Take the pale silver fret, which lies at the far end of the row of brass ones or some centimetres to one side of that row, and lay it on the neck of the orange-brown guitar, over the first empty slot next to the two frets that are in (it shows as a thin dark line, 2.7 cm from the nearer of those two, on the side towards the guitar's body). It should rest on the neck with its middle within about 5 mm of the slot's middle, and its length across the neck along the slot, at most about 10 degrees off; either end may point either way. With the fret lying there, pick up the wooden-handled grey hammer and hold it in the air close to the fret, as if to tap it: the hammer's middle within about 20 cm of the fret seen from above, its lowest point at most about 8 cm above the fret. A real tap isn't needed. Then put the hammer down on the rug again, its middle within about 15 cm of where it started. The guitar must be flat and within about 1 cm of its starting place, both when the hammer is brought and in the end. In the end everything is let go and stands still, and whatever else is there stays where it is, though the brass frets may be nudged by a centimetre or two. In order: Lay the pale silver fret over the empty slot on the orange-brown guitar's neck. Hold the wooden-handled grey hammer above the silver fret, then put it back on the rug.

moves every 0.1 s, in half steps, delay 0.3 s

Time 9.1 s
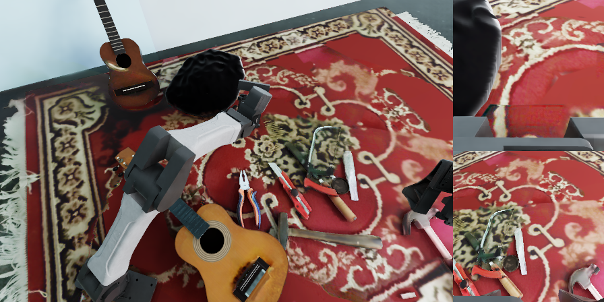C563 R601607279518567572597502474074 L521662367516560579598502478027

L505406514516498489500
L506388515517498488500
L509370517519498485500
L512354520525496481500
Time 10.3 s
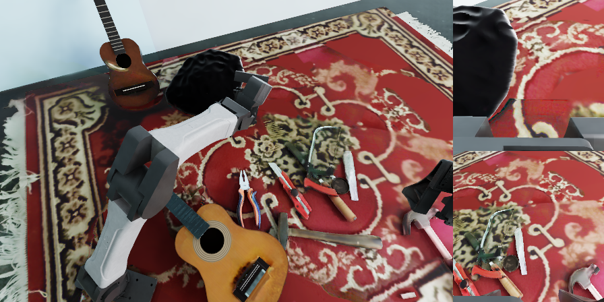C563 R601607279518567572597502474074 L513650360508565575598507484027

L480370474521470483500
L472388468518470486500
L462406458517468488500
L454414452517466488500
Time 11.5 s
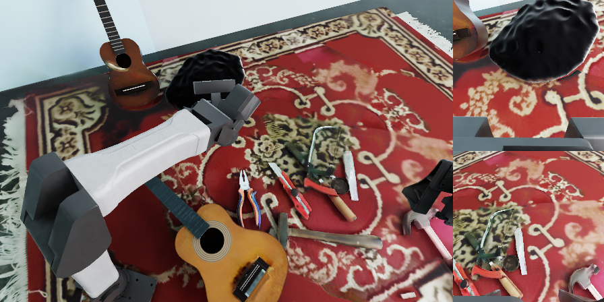C563 R601607279518567572597502474074 L484633330472566569596514526027

L419442425535446481500
L422452427536448480500
L433474436536452480500
L442492445536456480500
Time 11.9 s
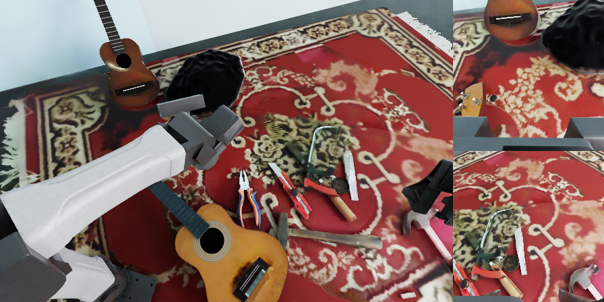C563 R601607279518567572597502474074 L464628310451564559584518551027

L458512462533464483500
L471524475531472483500
L487522490528480484500
L496516499527486485500
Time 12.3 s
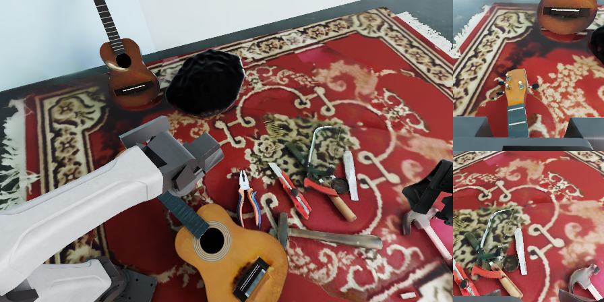C563 R601607279518567572597502474074 L451633297439561551572515568027

L508500509527492485500
L510492513524496486500
L517482518524498486500
L515476519523498487500
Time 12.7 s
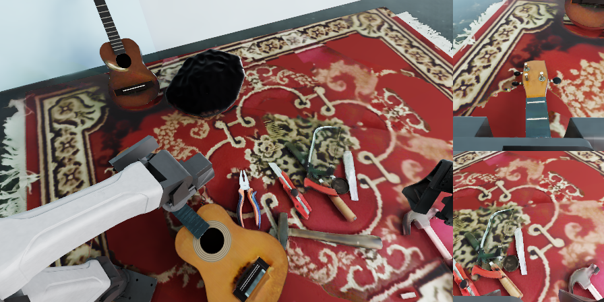C563 R601607279518567572597502474074 L448640293436560548567514573027

L515472519521498489500
L515472519521500489500
L517472521521500489500
L515472519521500489500
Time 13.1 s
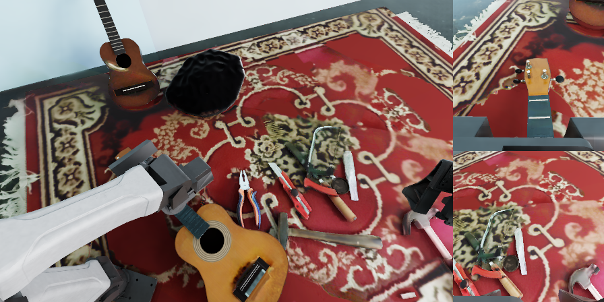C563 R601607279518567572597502474074 L448641293436560548566511574027

L512478517516500492500
L510484513512500494500
L508490509505500496500
L507492508
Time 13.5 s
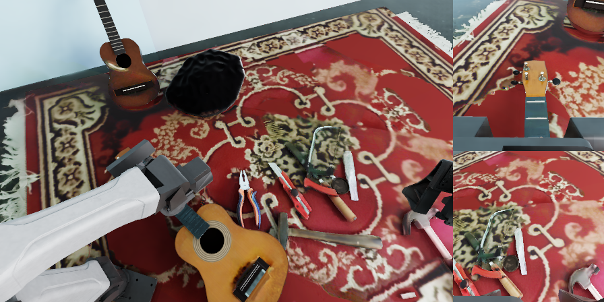C563 R601607279518567572597502474074 L449639294438559551567505574027

L506492505
L506494505
L505494504
L503498502
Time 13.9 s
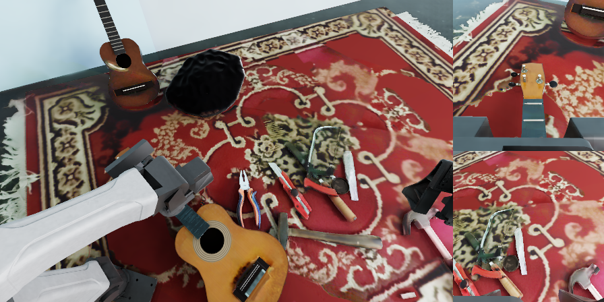C563 R601607279518567572597502474074 L449638295439559553567503575027

hold
hold
hold
hold
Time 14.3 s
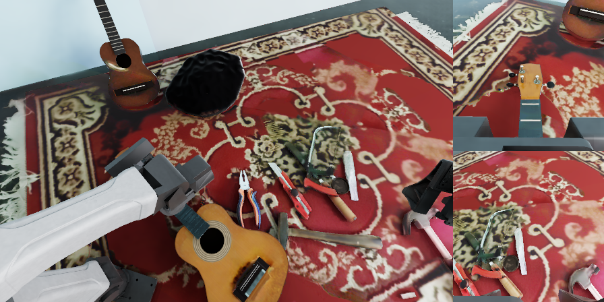C563 R601607279518567572597502474074 L450637295439559553567502575027

L498508503502500497500
L495516506505500494500
L489524504504500495500
L475534493499500502500
L471536488494500508500
L474532485489500511500
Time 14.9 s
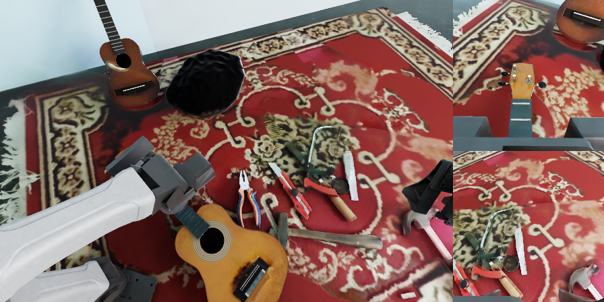C563 R601607279518567572597502474074 L452637299444559557567492574027

L478526486489500511500
L480526487489500511500
L481526488490500510500
L481526488490498510500
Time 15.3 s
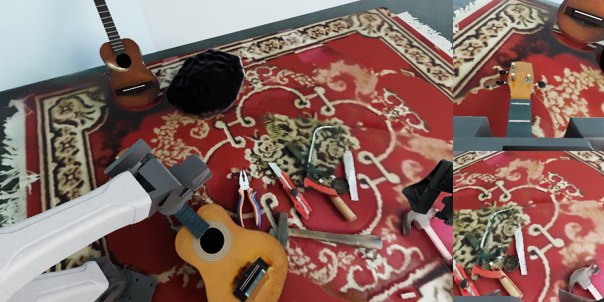C563 R601607279518567572597502474074 L451639299444559557567492574027

L480526487490498510500
L480526487490498510500
L480526487490498510500
L484522488491500508500
